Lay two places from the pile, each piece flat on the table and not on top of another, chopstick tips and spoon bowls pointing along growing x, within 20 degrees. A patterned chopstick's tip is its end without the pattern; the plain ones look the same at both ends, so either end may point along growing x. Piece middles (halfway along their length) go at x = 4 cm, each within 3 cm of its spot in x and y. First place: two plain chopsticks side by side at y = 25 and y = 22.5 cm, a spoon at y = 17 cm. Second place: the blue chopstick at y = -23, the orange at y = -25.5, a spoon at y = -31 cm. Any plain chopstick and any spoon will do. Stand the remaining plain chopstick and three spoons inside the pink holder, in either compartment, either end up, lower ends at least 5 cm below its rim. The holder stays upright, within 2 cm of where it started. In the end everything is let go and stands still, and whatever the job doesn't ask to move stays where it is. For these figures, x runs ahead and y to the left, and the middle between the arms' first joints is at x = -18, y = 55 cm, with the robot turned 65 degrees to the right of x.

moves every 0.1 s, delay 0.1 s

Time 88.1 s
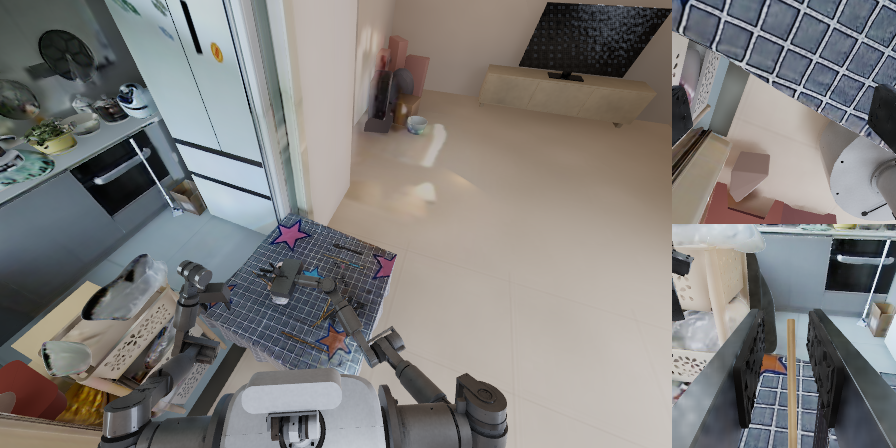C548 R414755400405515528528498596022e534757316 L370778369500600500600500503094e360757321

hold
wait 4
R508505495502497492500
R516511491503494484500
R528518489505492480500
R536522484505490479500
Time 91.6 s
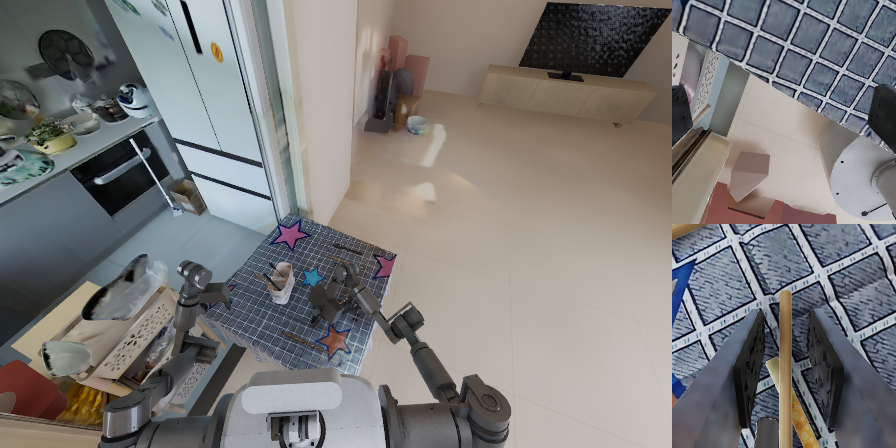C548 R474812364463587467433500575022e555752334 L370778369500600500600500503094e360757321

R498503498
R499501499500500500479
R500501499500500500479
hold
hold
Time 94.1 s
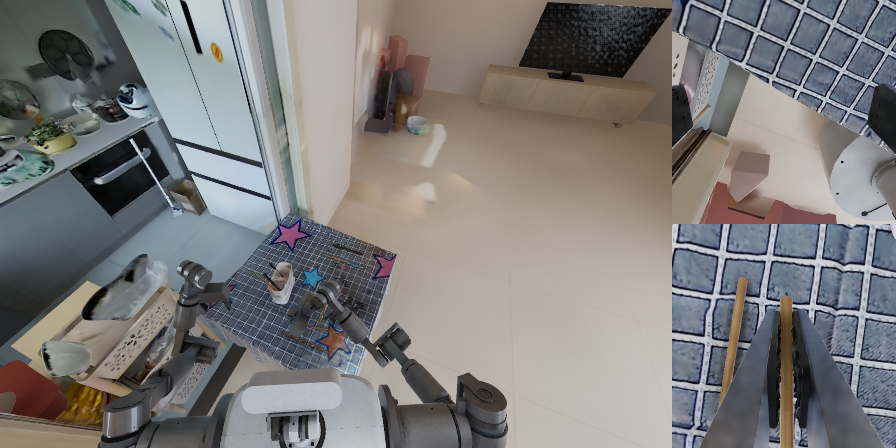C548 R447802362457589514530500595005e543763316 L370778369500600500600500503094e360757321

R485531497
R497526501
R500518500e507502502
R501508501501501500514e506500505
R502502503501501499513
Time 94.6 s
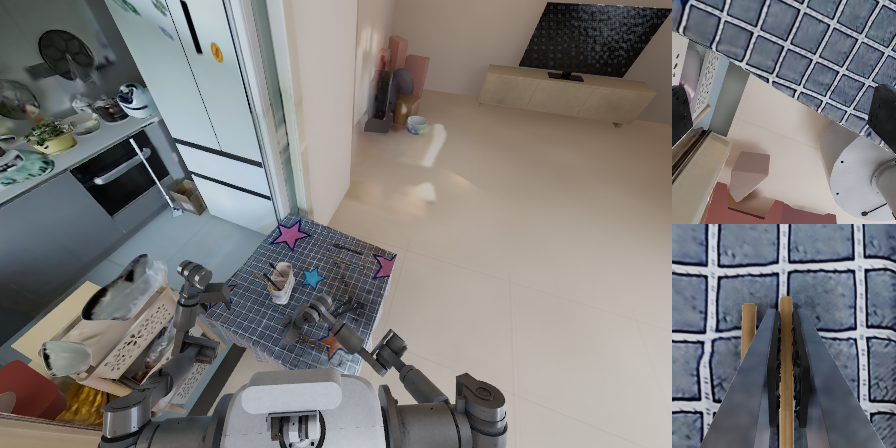C548 R441814360456588518538500593008e541766311 L370778369500600500600500503094e360757321

R501500502500500499505
hold
R501499502
R501499502
hold
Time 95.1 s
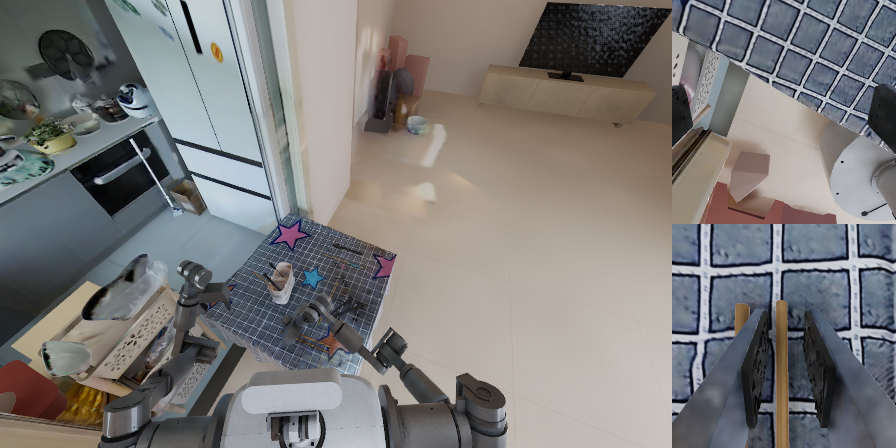C548 R441814361457588518538500592018e541766312 L370778369500600500600500503094e360757321

hold
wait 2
R502490500
R503479499
R511467501499505499500
R519460503498510498500e505488519
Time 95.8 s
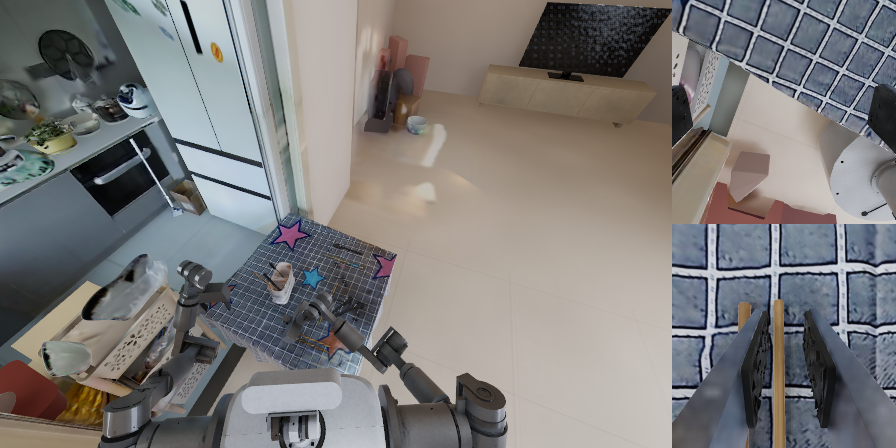C548 R443808361458589518540500592018e541765313 L370778369500600500600500503094e360757321

R532469509496524496500e503489516
R543482514494537493500
R544491514495541494504
R542495513498542495500
R540499513501542496500
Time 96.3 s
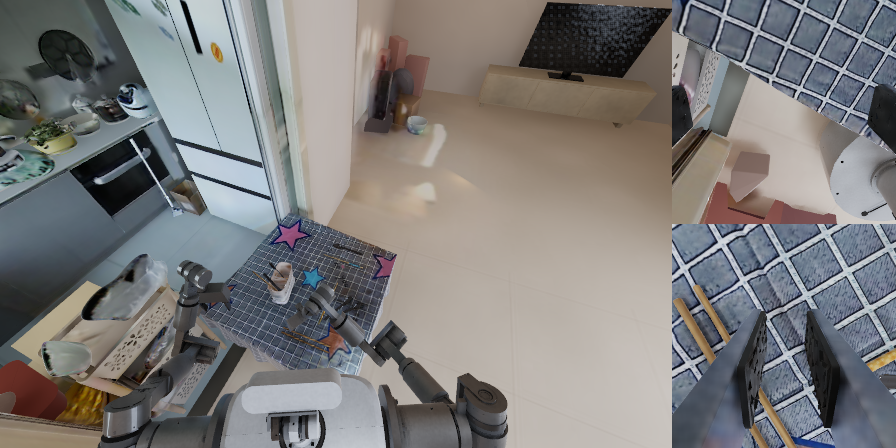C548 R462797367480593530584500555020e539761317 L370778369500600500600500503094e360757321

R538501512503542497500e495498500
R535503511506541498500e496499499
R533503513509541498500
R523506510510535500500
R516509508510529500500
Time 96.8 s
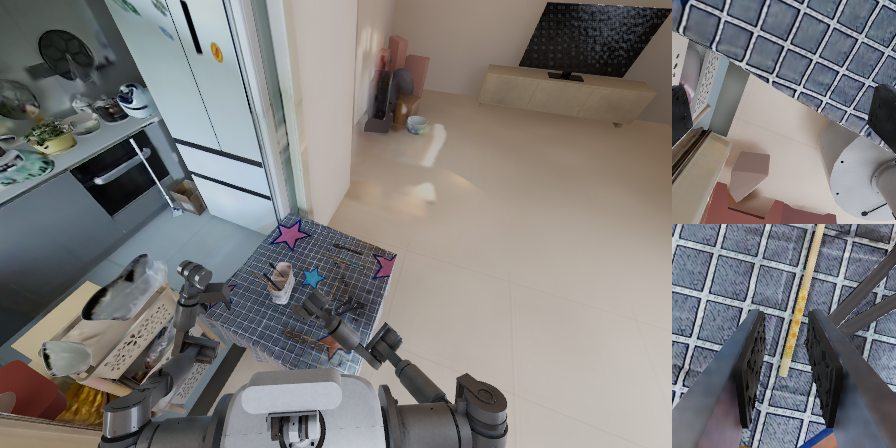C548 R481798375512589543598497479021e535760314 L370778369500600500600500503094e360757321

R508507504506515500500e497498500
R501502501502503500500e502498505
hold
hold
hold
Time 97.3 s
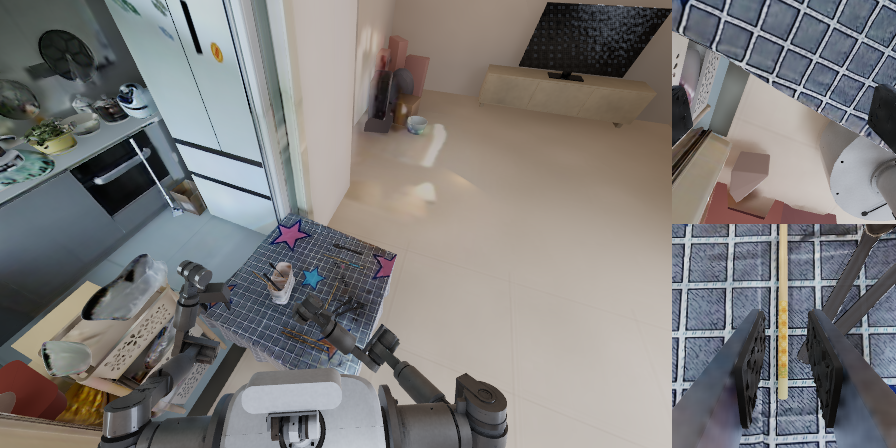C548 R483800376520586546592500461021e534761313 L370778369500600500600500503094e360757321

R501507503
R503515507
R506520510
R507523512e511502507
R506522510e511500509
R505518510
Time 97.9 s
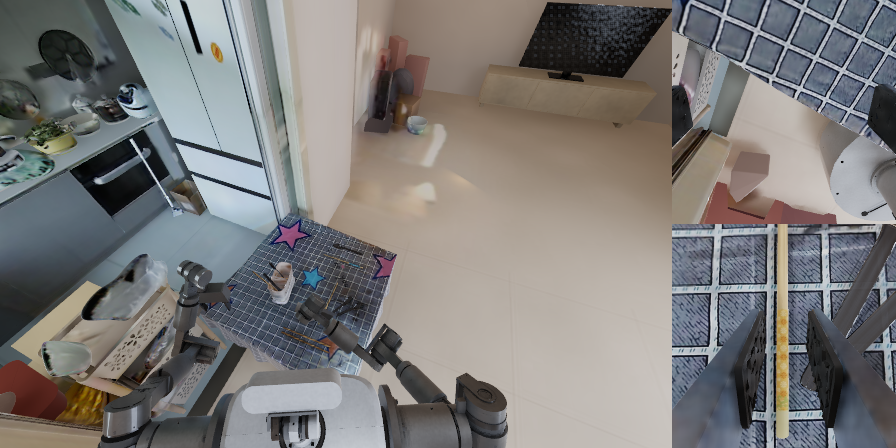C548 R485809380520586546592500461021e537762314 L370778369500600500600500503094e360757321

R503512507
R502508504
R501505502
R501503501
R500501501500500500479e503497506
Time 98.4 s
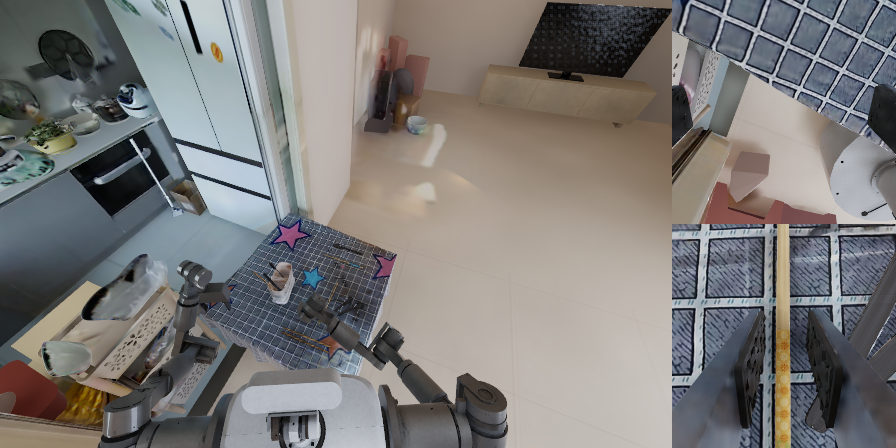C548 R486813384520586547592500461021e539762315 L370778369500600500600500503094e360757321

R500501500500500500479e503497506
R500501501500500500495
R500500500500500500495
R499500500500500500495
R500496500
R501492500
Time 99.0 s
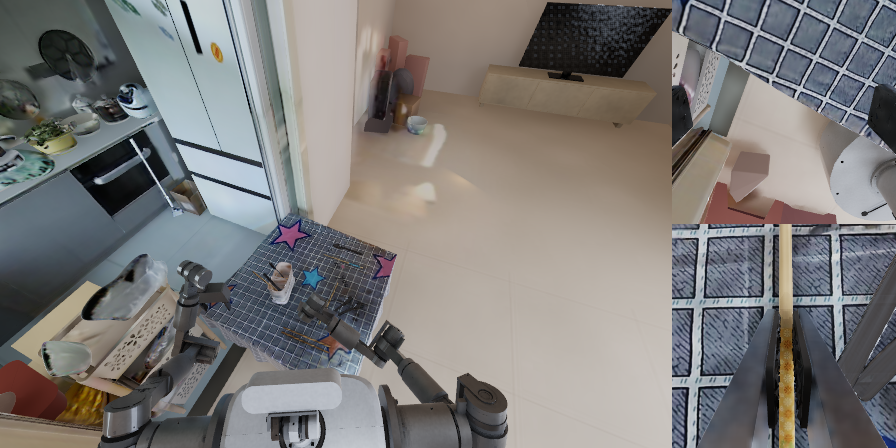C548 R486814384520586547592500461006e540762317 L370778369500600500600500503094e360757321

R500485500
R500479500
R500475500
R500474500
R499484501
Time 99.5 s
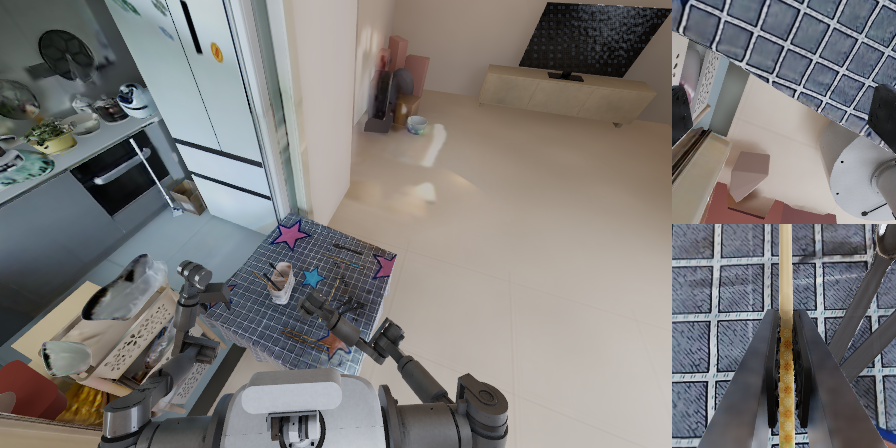C548 R487805384521586546592500460006e539759319 L370778369500600500600500503094e360757321

R499495501
hold
hold
R503495506497488498496
R506491513495476497496
R514492526496470496496
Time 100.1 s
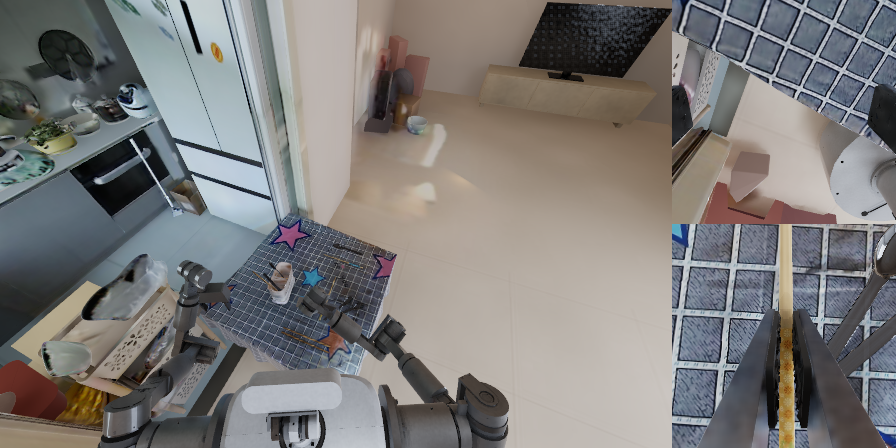C548 R487801385516587546596497473006e542757323 L370778369500600500600500503094e360757321

R519495535497466496495
R525497546499463495496
R528498553501461495495
R531498558503462495496e549494514
R533498560505464495495e541493510
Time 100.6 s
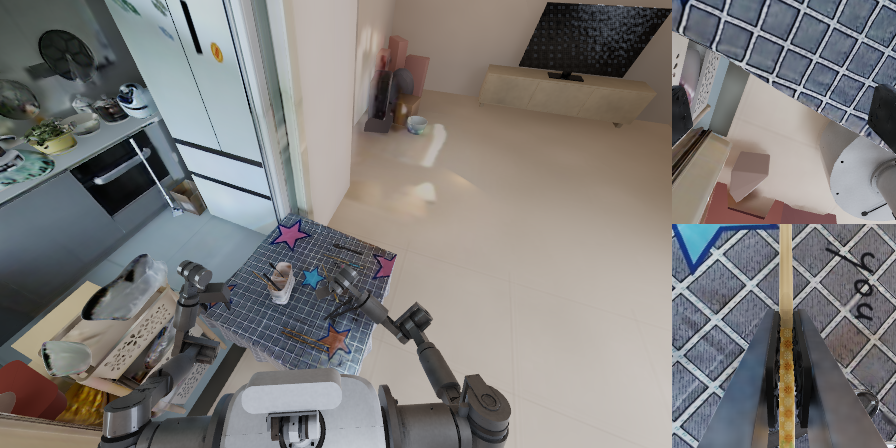C548 R496798407492588547590486542006e566754335 L370778369500600500600500503094e360757321

R532501560506467496495
R533502560507469496495
R533502560508472497495
R532503560508475497495e505483512
R528508553506483498495e489482511
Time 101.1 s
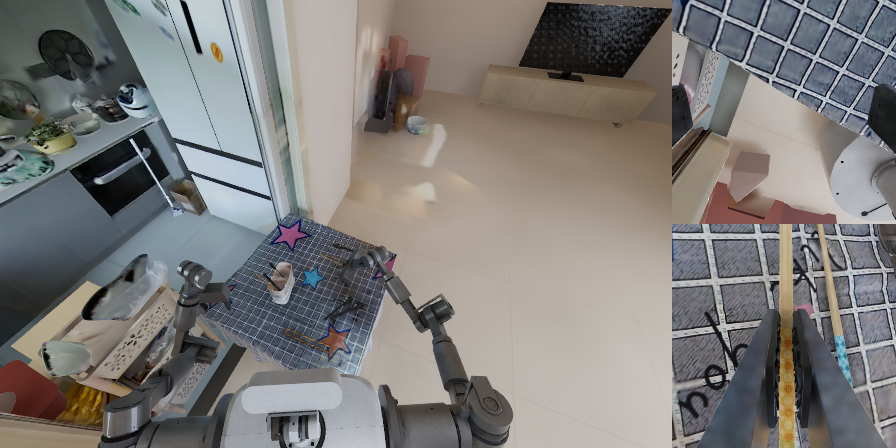C548 R512800439470584546548472583006e582747342 L370778369500600500600500503094e360757321

R522512545504491500495
R514519531502496500495
R508524518
R501521507
R499515502
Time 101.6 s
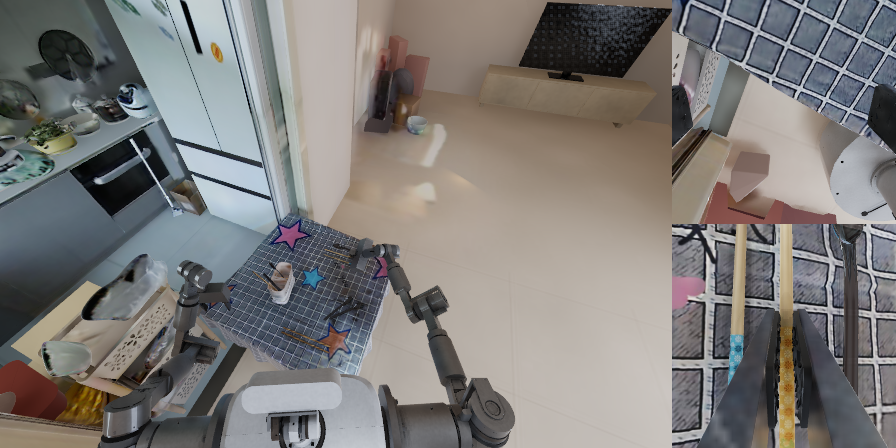C548 R520810457466582545536467587006e575739347 L370778369500600500600500503094e360757321

R499507501500500500514
R500502500500500500512
hold
hold
hold
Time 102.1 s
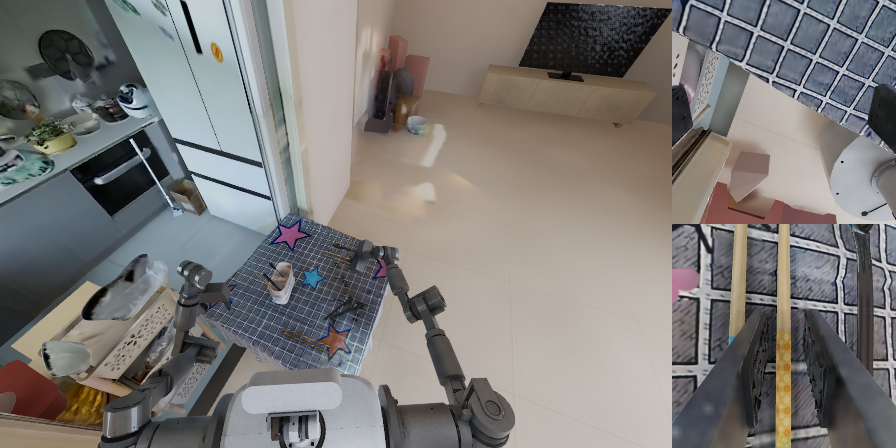C548 R520812457465582546536467587018e573739347 L370778369500600500600500503094e360757321

hold
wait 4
R500490499
R502480497
R502471488498503501500
R502465479496506502500
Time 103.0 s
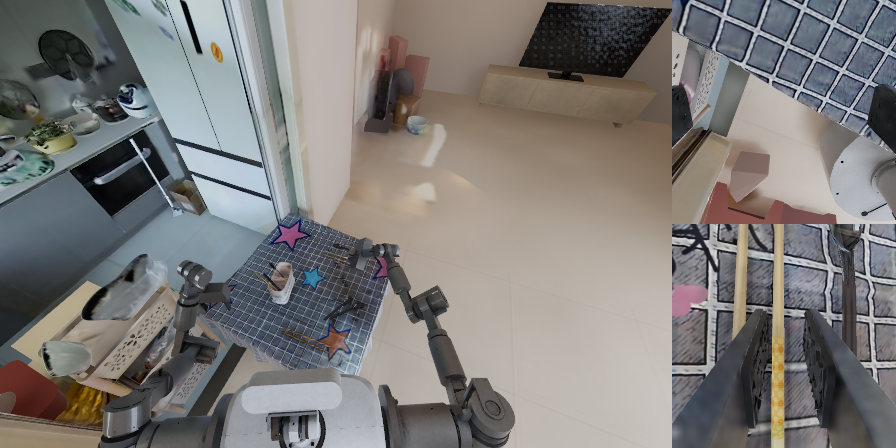C548 R519806456465582545537468587018e576740346 L370778369500600500600500503094e360757321

R500473463489519504500
R497482451483531507500e498520487
R493490447483534508500e486523484
R492495447483536508500
R492498448484536506509
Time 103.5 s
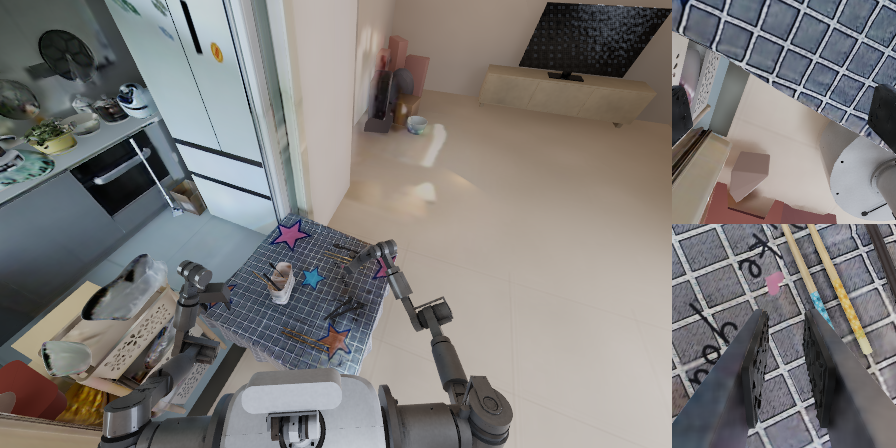C548 R519795434476589538577494563018e578748341 L370778369500600500600500503094e360757321

R492498449485537505509
R491499450487538504500e467515484
R491500452488538503500e463515482
R490502453489539502500
R491501455491539501500
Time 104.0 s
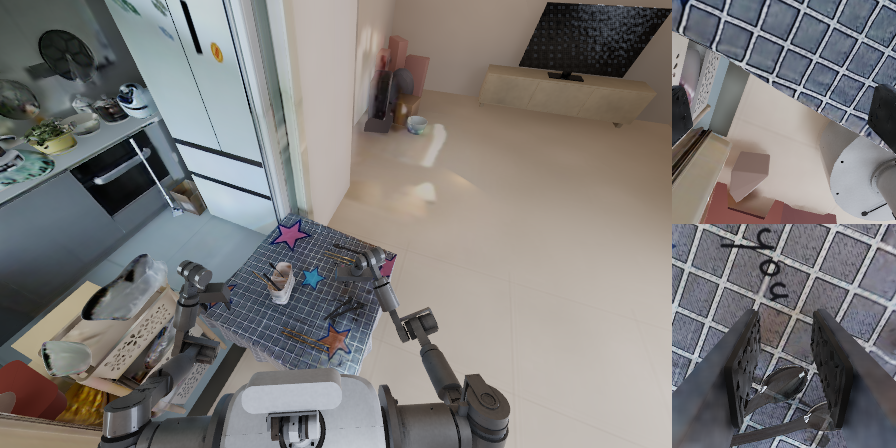C548 R516794407492596526599509494026e564755334 L370778369500600500600500503094e360757321

R492501457492539500500
R493502460493540500500
R493502464495540498500
R494503467495540497500
R495506477497536496500
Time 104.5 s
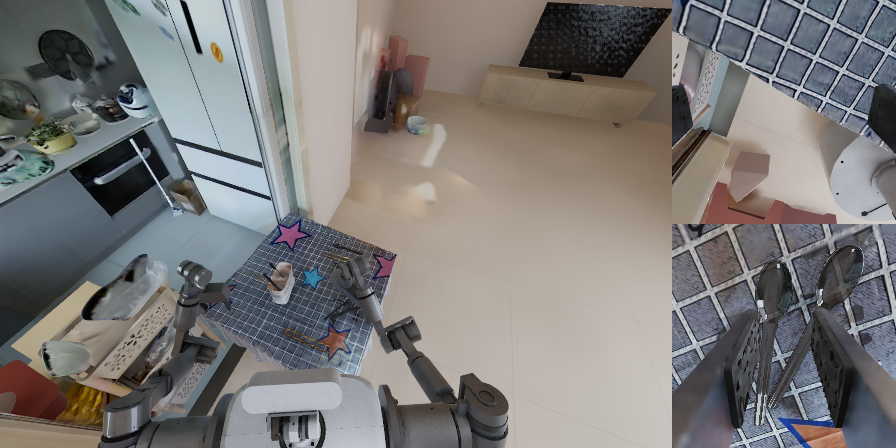C548 R514795387509599513567504426026e549757326 L370778369500600500600500503094e360757321

R498510484498532496500
R499506492499517498500e494498499
R499501498500503499500e502499502
hold
hold
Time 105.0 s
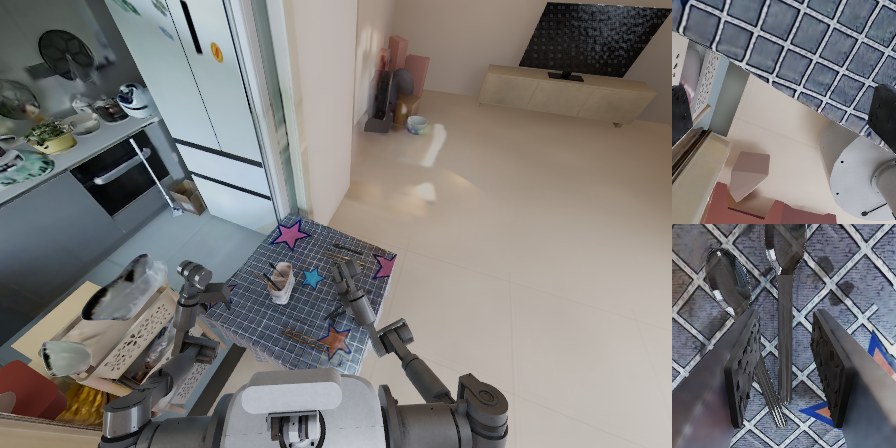C548 R513798381517598507537500407026e542756323 L370778369500600500600500503094e360757321

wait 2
R501509500
R503518501
R505524501
R505527501
R504525501e513508498
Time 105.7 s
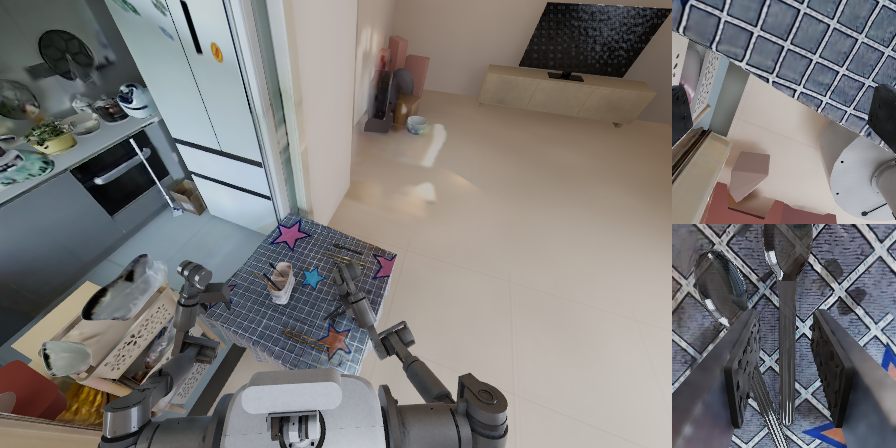C548 R514805382517598507537500407026e544759321 L370778369500600500600500503094e360757321

R504522501e514507500
R504515500
R502509500
R500506500
R501504500
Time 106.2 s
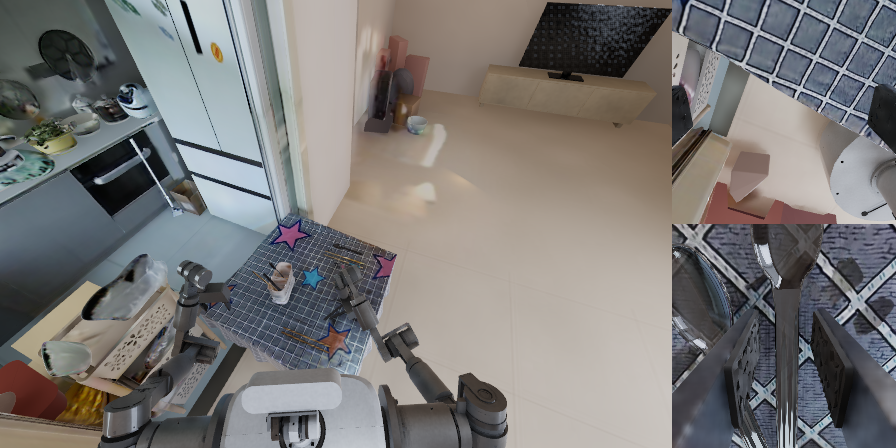C548 R516813382517598507537500407026e548762320 L370778369500600500600500503094e360757321

R501502500500500500474e506500503
R500501500500500500474e505499504
R500500500500500500488
R500500500500500500488
R500500500500500500488
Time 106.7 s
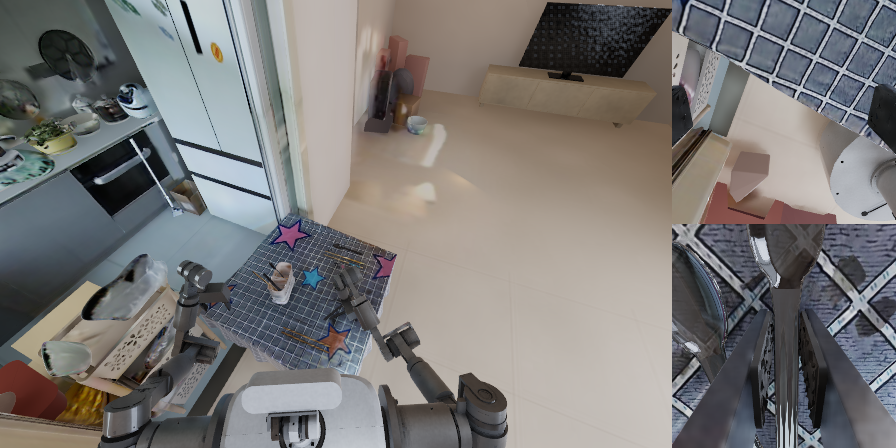C548 R516814382517598507537500407013e549762321 L370778369500600500600500503094e360757321

R500496500
R500492500
R500485500
R500479500
R500475501
R500473501e503489513
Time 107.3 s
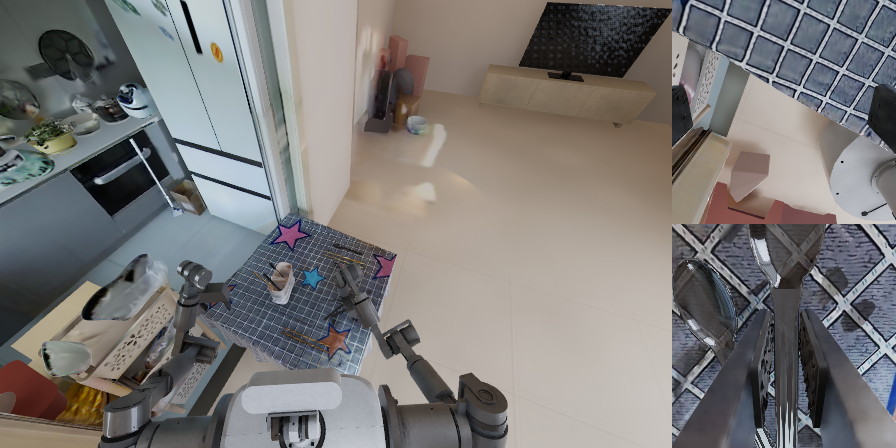C548 R517807382517598507536500407013e549760323 L370778369500600500600500503094e360757321

R500484501e504492510
R500495501
hold
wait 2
R496496499498485501490
R493491498495471502490
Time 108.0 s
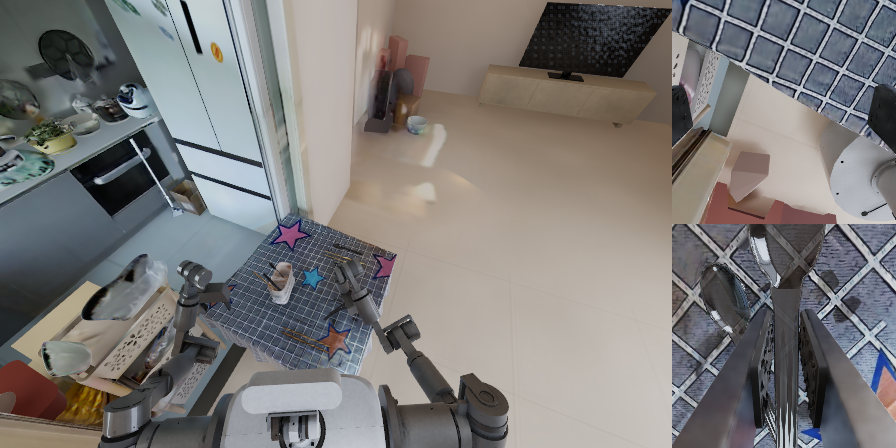C548 R515801382516598507541500409013e550757326 L370778369500600500600500503094e360757321

R488493497495464503490
R484496495496460503490
R481498494496459503490
R478498494497459503490
R475499493498458503490
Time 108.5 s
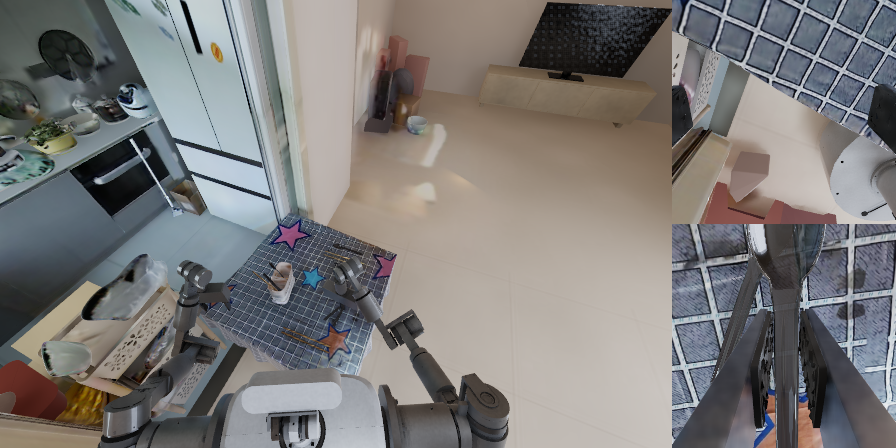C548 R507799379507600506591496458013e553756330 L370778369500600500600500503094e360757321

R474500492499458503490
R472500491500459503490
R471501491501459503490
R468502490502459503490
R466502490502459502490e490498499
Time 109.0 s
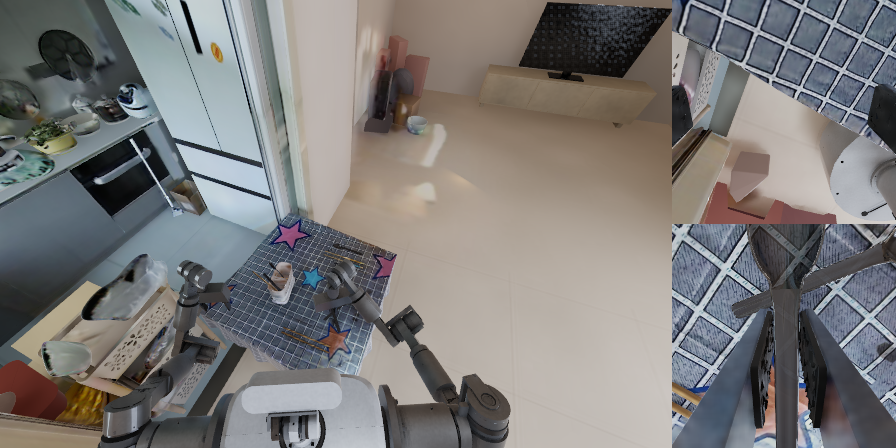C548 R493799374497600506593501536013e554754332 L370778369500600500600500503094e360757321

R464503489503458502490e487498498
R462504487504459503490
R460510487504466503490
R458516487503472502490
R470524490502484501490
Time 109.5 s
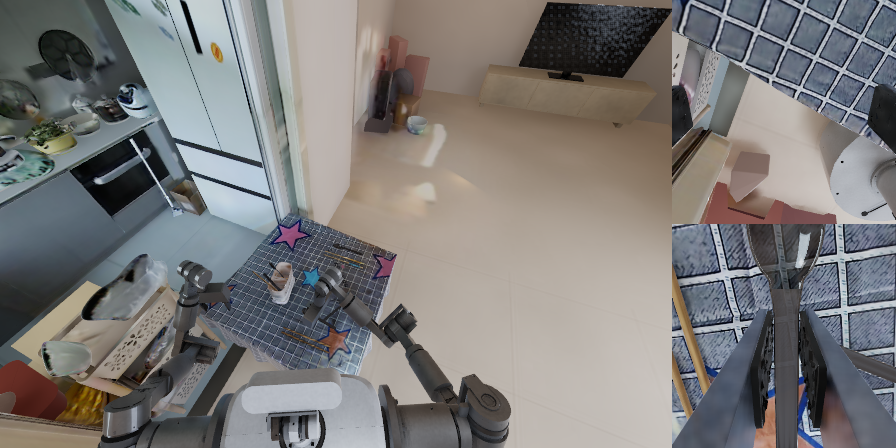C548 R474803367487599506547500589013e549753330 L370778369500600500600500503094e360757321

R484528494501496500490
R495524497
R498517499e496508491
R500509500500500500514e497505493
R500503499499500500509
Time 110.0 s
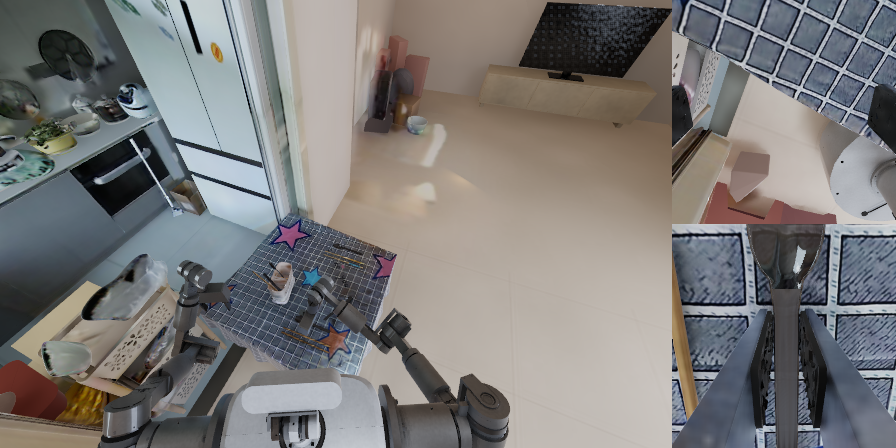C548 R468814365487599507539499592016e545756327 L370778369500600500600500503094e360757321

hold
hold
hold
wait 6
R500490500
R500480500
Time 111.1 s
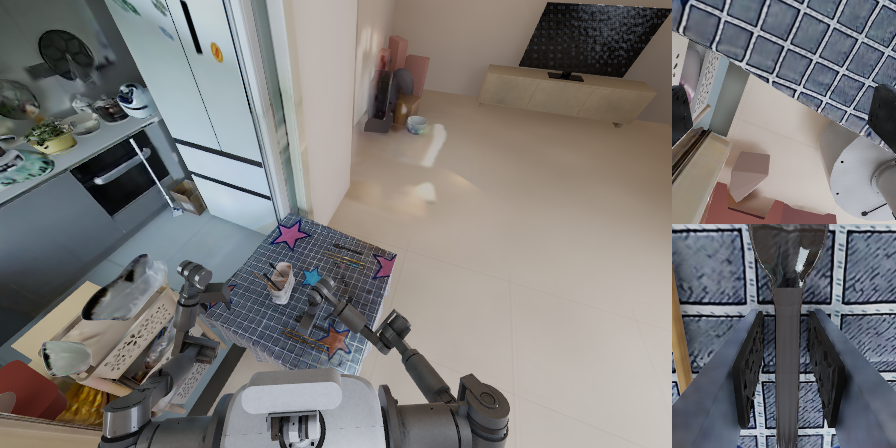C548 R468814365487599506539500592022e545755326 L370778369500600500600500503094e360757321

R504469501501499500500
R507461502501497499500
R521466509503483494506
R533473515504469490505
R537485518504465487500
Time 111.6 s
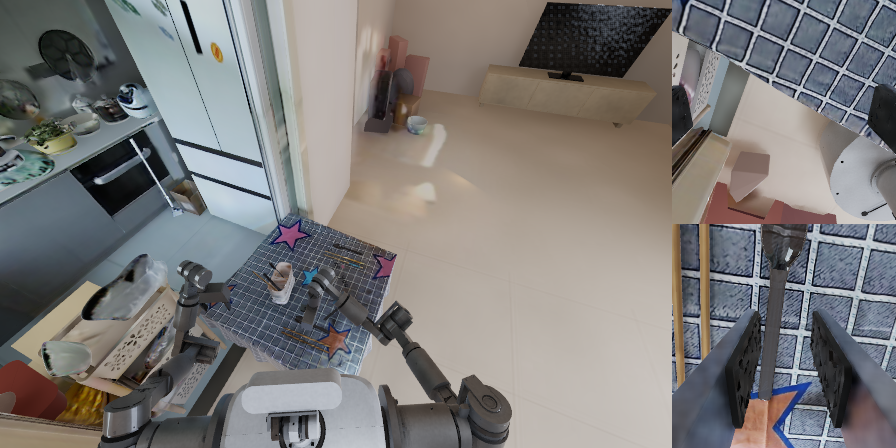C548 R473798367491599507520495598027e546749333 L370778369500600500600500503094e360757321

R537494518503464487500e510487513
R534499516501464487500e506492508
R530502514500464487500
R522507511499470488500
R515511508498476490500
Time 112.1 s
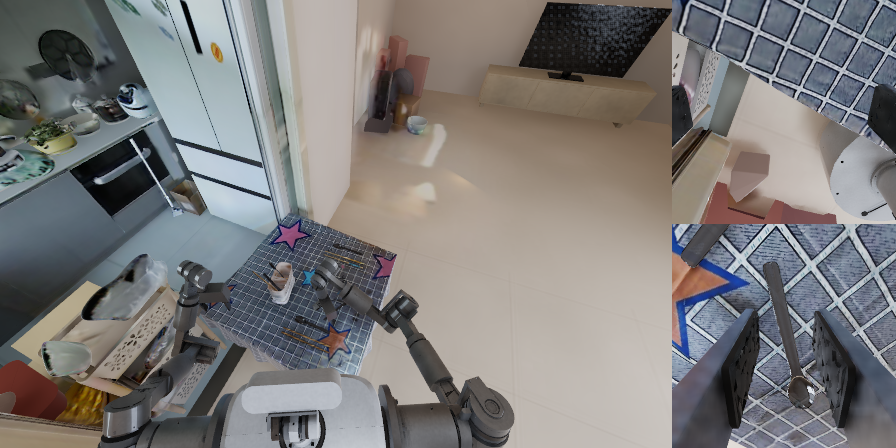C548 R490796375509599510452496588028e551742340 L370778369500600500600500503094e360757321

R507506504499488495500e496504496
R502501501e496507494
R500501498
hold
hold
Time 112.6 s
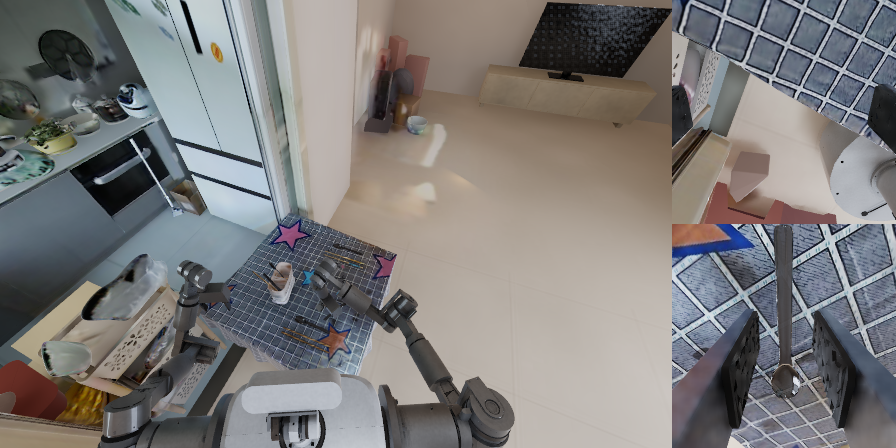C548 R493798377514598511439500580028e550742340 L370778369500600500600500503094e360757321

hold
R502509501
R503517501
R503524501
R504527502e499519487
R504525502e498518486
R503522500
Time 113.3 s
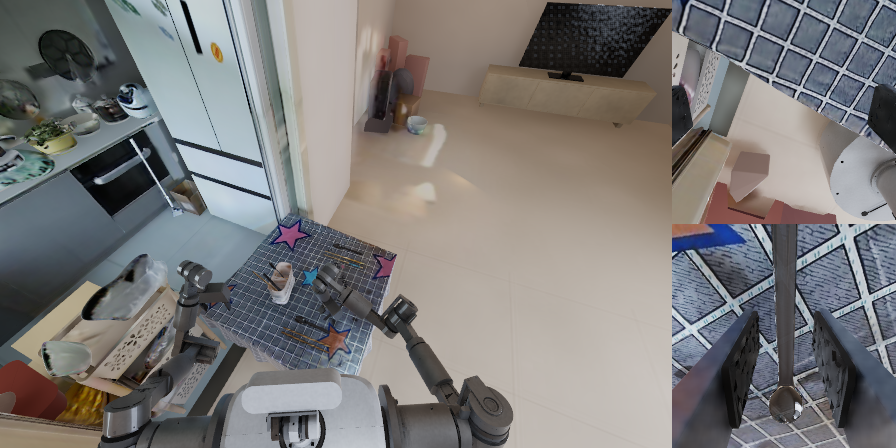C548 R495810378515598511439500579028e551747337 L370778369500600500600500503094e360757321

R502515500
R502510501
R501505501
R500503500e496506493
R500501500500500500473e496506493
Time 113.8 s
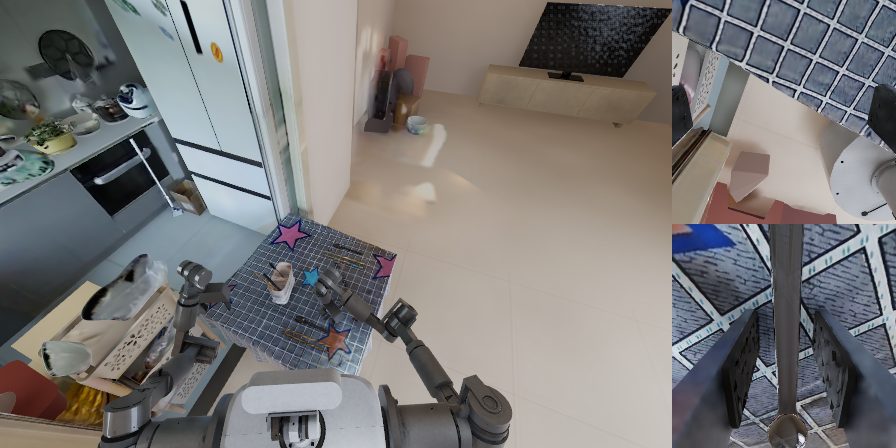C548 R495814379514598511439500579028e551750334 L370778369500600500600500503094e360757321

R499501499500500500473
R500500500500500500488
R500500500500500500488
R500500500500500500488
R500496500
R500492500
R500485500
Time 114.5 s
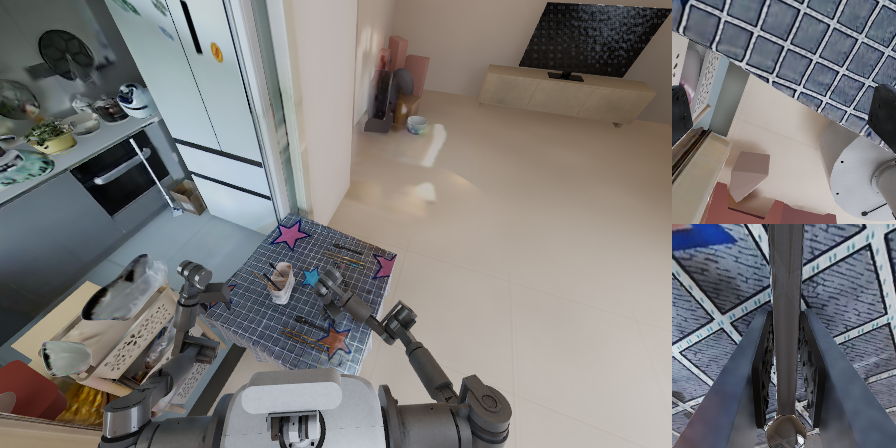C548 R496814378515598511439500579013e550751333 L370778369500600500600500503094e360757321

R500480500
R500475501
R500473501e494494502
R500484501e495499499
R499496500
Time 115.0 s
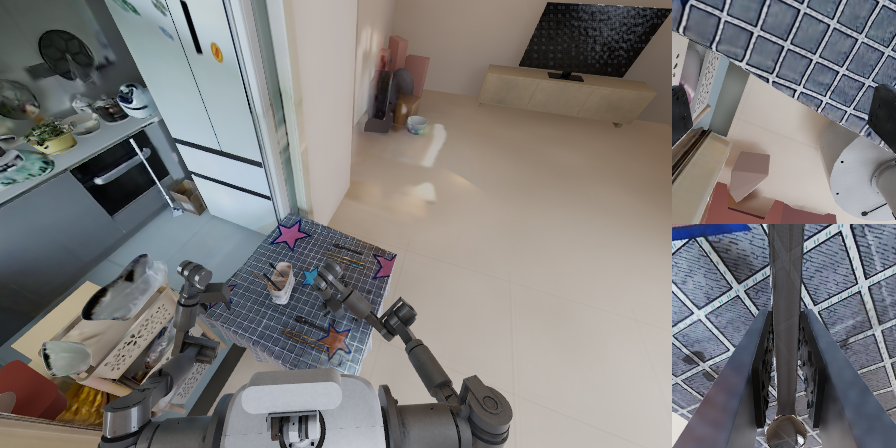C548 R496803379514598511439500579013e549748335 L370778369500600500600500503094e360757321

hold
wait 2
R500489500
R500479500500500501490
R495465505503504505490
R491456508505507507490
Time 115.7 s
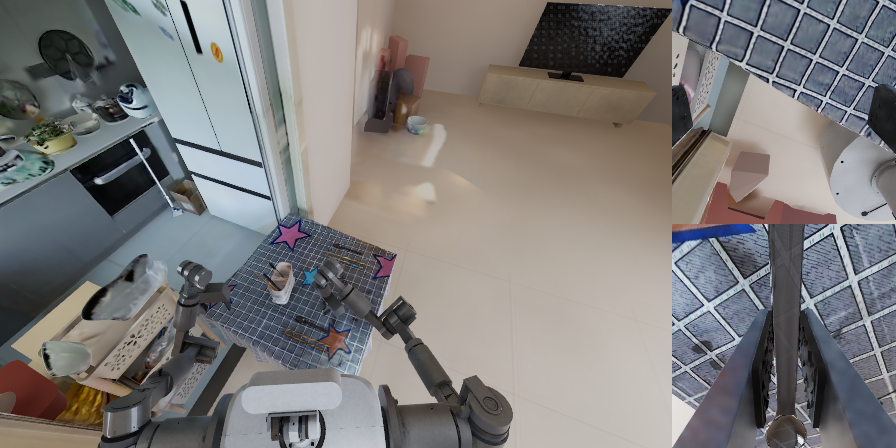C548 R495796379513599511440499580013e548746336 L370778369500600500600500503094e360757321

R481451517507511513490
R471448524509515519490e489491500
R463450528509518523490e485494497
R458455529508519524490
R457458532506518525490
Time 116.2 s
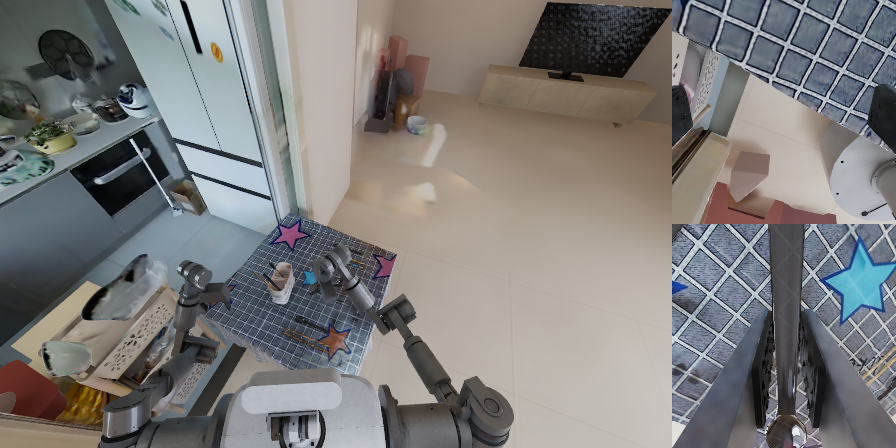C548 R481771389486596524468473591013e544740337 L370778369500600500600500503094e360757321

R456458533505517526490
R456460534504517528490
R455461534503517529490
R455465535501517531490
R453467537500516533490
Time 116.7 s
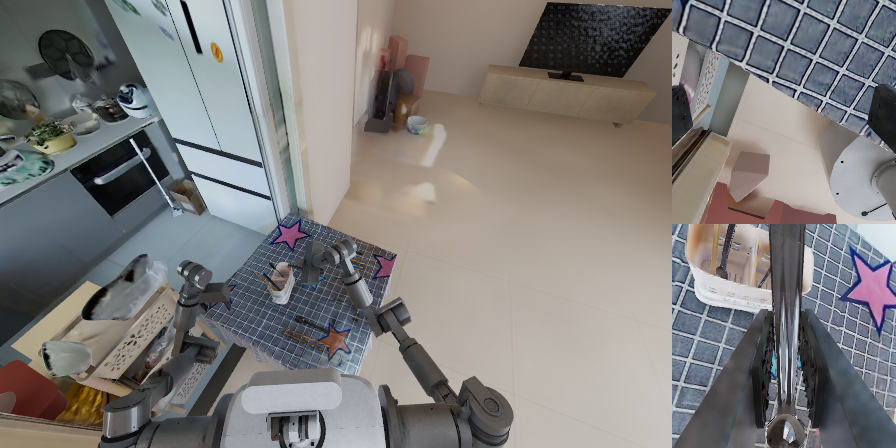C548 R456749407451577540516463591013e538739334 L370778369500600500600500503094e360757321

R451478539498514535490
R448488539496513536490e492510488
R453516530496509525490e495508491
R459538523498504514490
R475554512499502506490
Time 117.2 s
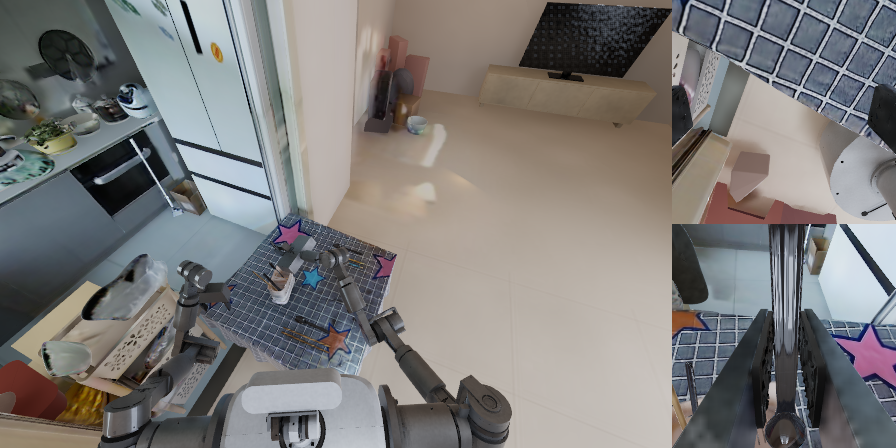C548 R430746425427546550551488585013e533743328 L370778369500600500600500503094e360757321

R490561504
R500557500
R504548498e510515495
R504535499e510510499
R504525500
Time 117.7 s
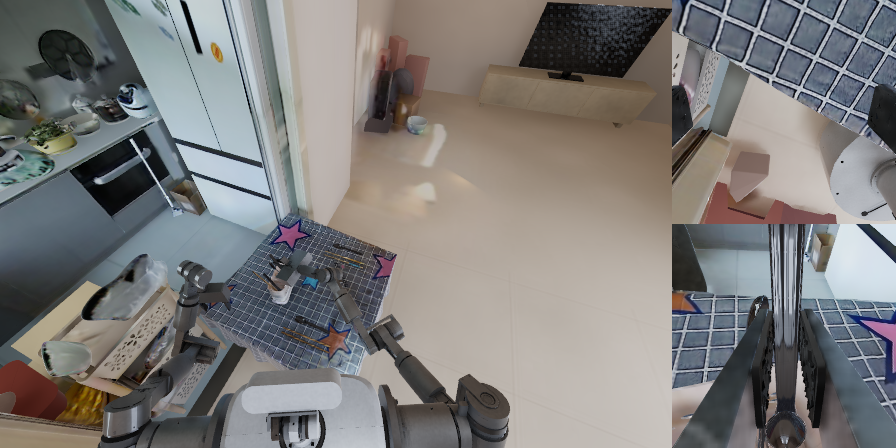C548 R426774426425544550552490585013e533749323 L370778369500600500600500503094e360757321

R502512500500500500516
R501503500500500500516
R500501500500500500508
hold
hold
